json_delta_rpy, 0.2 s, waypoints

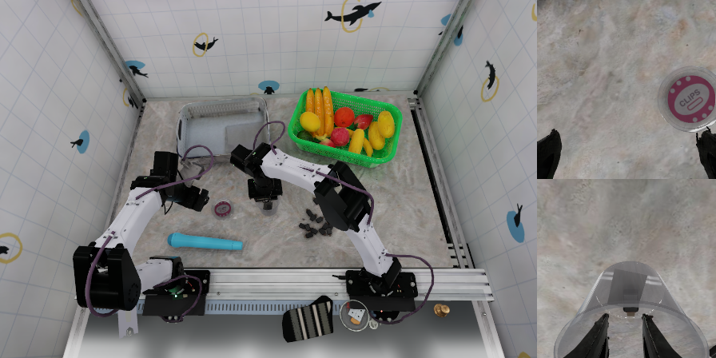R 258 33 56, 0 -1 -100, 12 -99 1, 22. L 255 264 98, 37 -17 -91, -41 -91 0, 92. Camera -176 -29 971, 48 5 -87, 2 -100 -5

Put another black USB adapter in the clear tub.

{"right": {"position": {"x": -0.3, "y": -34.6, "z": 57.4}, "rotation": {"roll": -0.1, "pitch": 0.6, "yaw": 6.6}}, "left": {"position": {"x": 0.1, "y": 0.1, "z": 0.1}}}
